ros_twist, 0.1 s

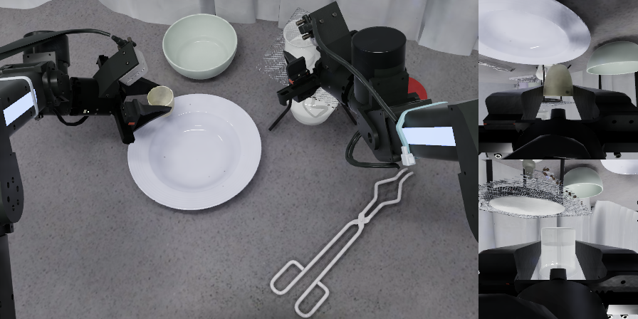R 568 -66 199, 80 49 -36, -52 85 1, 46. L 547 158 114, 29 -82 -50, 94 34 -2, 41. Camera 3 -3 877, 49 4 -87, 0 -100 -4

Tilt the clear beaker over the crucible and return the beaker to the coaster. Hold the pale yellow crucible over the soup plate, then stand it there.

right_twist: {linear: {x: -0.020, y: 0.158, z: -0.005}, angular: {x: 0.00, y: -0.05, z: 0.33}}
right_gripper: {position: 0.000}
left_twist: {linear: {x: -0.048, y: -0.044, z: 0.039}, angular: {x: -0.02, y: -0.02, z: -0.26}}
left_gripper: {position: 0.000}
